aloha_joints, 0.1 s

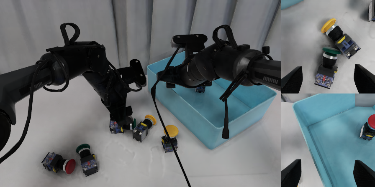R joints 20 120 -91 -14 26 24, 529 -131 147, 65 11 -75, 11 -99 -5, 66. L joints -27 133 -111 -13 54 55, 468 24 99, 23 -31 -92, -95 -25 -16, 65. Camera -4 -12 576, 75 -1 -67, -2 -100 -1
[-0.471, 2.321, -1.945, -0.225, 0.949, 0.968, 0.65, 0.344, 2.101, -1.583, -0.248, 0.448, 0.427, 0.65]

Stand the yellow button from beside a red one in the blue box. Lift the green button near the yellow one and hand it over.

[-0.414, 2.327, -1.911, -0.288, 0.959, 1.141, 0.66, 0.414, 2.016, -1.439, -0.337, 0.431, 0.555, 0.66]
